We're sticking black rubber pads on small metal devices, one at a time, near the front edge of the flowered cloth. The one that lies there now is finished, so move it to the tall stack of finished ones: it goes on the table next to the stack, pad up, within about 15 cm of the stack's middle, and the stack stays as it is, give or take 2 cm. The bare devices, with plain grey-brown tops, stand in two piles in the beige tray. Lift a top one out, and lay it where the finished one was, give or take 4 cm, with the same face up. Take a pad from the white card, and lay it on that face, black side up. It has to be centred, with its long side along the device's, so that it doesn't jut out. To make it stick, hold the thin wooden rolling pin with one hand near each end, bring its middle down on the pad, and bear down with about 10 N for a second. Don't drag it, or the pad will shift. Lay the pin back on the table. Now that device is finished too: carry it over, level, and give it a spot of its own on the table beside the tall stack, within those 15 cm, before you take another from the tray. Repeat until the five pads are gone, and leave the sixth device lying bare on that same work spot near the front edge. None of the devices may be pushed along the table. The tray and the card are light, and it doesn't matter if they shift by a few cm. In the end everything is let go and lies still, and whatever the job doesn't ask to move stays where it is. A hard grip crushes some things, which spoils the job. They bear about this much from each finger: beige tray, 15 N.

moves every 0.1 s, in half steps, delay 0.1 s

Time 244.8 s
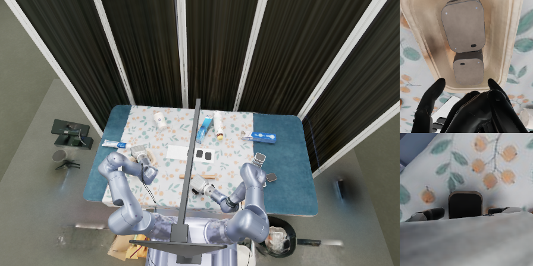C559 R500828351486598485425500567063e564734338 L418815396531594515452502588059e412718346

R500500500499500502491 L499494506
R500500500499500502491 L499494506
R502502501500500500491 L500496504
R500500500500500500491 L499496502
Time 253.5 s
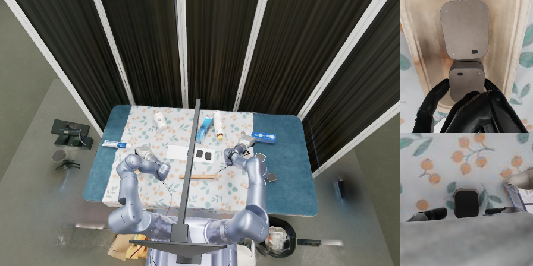C559 R573817414483598511555500584056e567726340 L419822397512599507446500584046e427728348

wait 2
R488500487503494508500 L500488500500500500490
R476500472504488515500 L500478500
R472502457504482520500 L508466497502508501490
R465502453504480522500 L520460492500518500490
R463504450504480522483 L530468486500530500490
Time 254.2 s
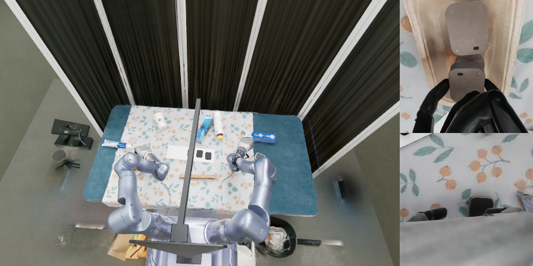C559 R567817409469594512547504588056e576723337 L420818396512599506449501586046e425724349

R460504451504478522483 L533478483502536501490
R461504449504478522493 L537492476500538500490
R461504449506480523500 L534494477502538501490
R463504445505480525500 L535496479501540503490
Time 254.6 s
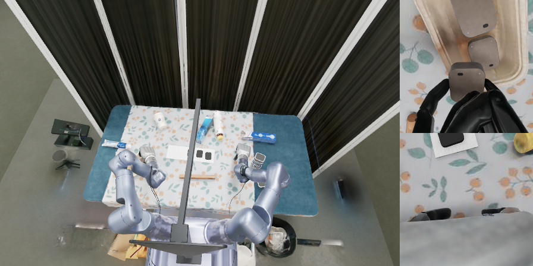C559 R559817399452587511533507594045e588723329 L428814392514599504472501596046e422720349

R465504444505478525500 L535498479499540502490
R473504442506478523500 L536500478500538500490
R477504439506478523500 L537502476500538500490
R492504436504480522500 L538502477500538500490
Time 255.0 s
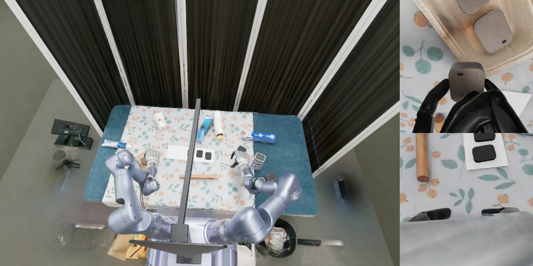C559 R552818388435576506518507598045e598726317 L435814387514599499501501600046e420719349

R504504435504480520500 L538500479500538500490
R514508445504484515500 L537502476500540500490
R513512451504486511500 L537502476500540500490
R508514470503490504500 L537502476500538500490
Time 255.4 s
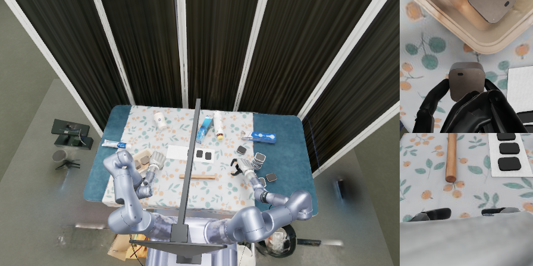C559 R553818376423564501506506600045e606730301 L443815383513599496528500596046e419718349

R502516487 L538500477501538498490
R498508499 L538502477500538500490
R498504499 L537502476500540500490
L538500477500540500490e496492500
